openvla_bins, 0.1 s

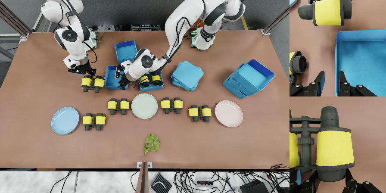R -417 -150 919, -17 43 89, -98 -14 -12, 48. L -185 -87 914, -57 25 78, 8 -93 35, 30. Camera 936, -1 -33 -94

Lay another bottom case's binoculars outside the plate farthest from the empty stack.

119 135 127 128 128 128 22 128 128 128 128 128 128 86
